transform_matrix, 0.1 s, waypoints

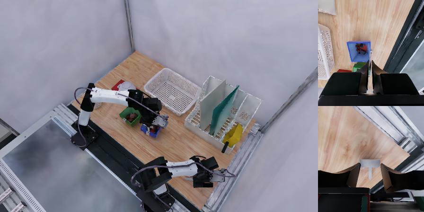R 199 -441 39, 18 -30 -93, -83 -55 1, 65. L 232 -60 182, 9 -37 -93, -98 -21 -1, 4. Camera -169 -454 1235, 43 35 -84, 63 -78 0
right matrix: 0.521 -0.834 0.185 0.199 -0.777 -0.552 -0.303 -0.441 0.355 0.014 -0.935 0.039; gripper: 0.065
left matrix: 0.195 -0.977 0.092 0.232 -0.905 -0.215 -0.368 -0.060 0.379 -0.012 -0.925 0.182; gripper: 0.004

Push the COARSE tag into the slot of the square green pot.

right matrix: 0.523 -0.828 0.203 0.204 -0.770 -0.561 -0.304 -0.442 0.365 0.003 -0.931 0.053; gripper: 0.024
left matrix: 0.199 -0.977 0.082 0.230 -0.912 -0.215 -0.350 -0.056 0.359 -0.005 -0.933 0.168; gripper: 0.000
